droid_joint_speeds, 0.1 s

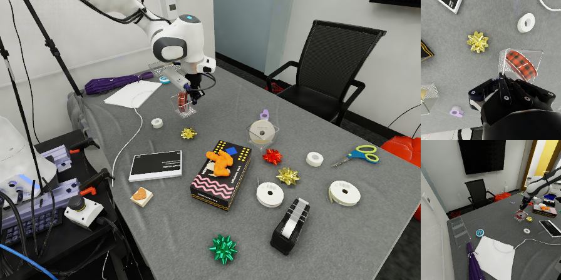R joints 2 33 -7 -106 19 139 -22, 644 -23 114, 3 14 -99, -3 99 14, 4. Camera 258 -721 611, 40 61 -68, 81 -59 -5

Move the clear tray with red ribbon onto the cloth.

[-0.01, 0.17, 0.04, 0.12, 0.06, 0.09, 0.03, 1.00]
